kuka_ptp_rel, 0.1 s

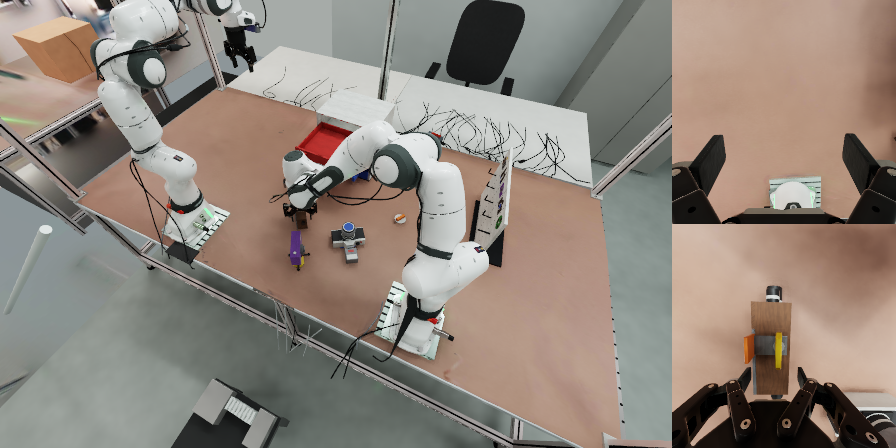R joints 48 32 27 -113 -20 139 52, 165 61 56, -3 -1 -100, 55 -83 -1, 77. L joints 2 -2 -1 -96 0 92 5, 535 521 452, -4 0 -100, -8 -100 0, 88. Camera -466 -403 1069, 53 25 -81, 43 -90 0

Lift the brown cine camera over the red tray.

R: PTP_REL {A1 -0.40, A2 0.22, A3 0.41, A4 0.24, A5 -0.19, A6 -0.29, A7 0.08}
R: GRIP(77.1)
